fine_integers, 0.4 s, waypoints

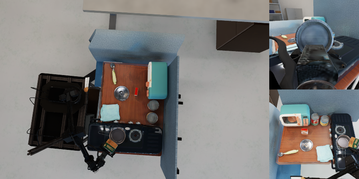R 279 -261 84, 50 86 -14, 86 -50 -1, 50. Camera 388 -19 1152, -1 10 -100, 99 11 0
27876,-26112,8407,-17211,-9766,-14763,5009

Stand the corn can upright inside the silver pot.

27862,-26058,8109,-18975,-10936,-13285,5060
